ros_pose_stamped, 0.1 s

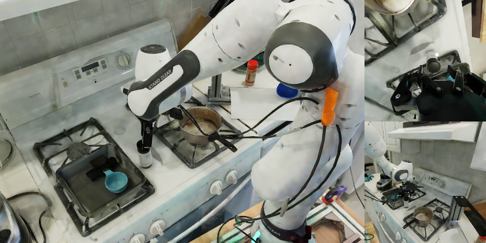R 425 218 107, 4 14 -99, -92 38 2, 77. Camera -271 481 884, 63 -37 -68, -51 -86 0
pose: {position: {x: 0.4252, y: 0.2181, z: 0.1074}, orientation: {x: -0.555, y: 0.829, z: 0.050, w: 0.055}}
gripper: {position: 0.0772}

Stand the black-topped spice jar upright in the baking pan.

pose: {position: {x: 0.4278, y: 0.2233, z: 0.0625}, orientation: {x: -0.552, y: 0.831, z: 0.039, w: 0.061}}
gripper: {position: 0.0765}
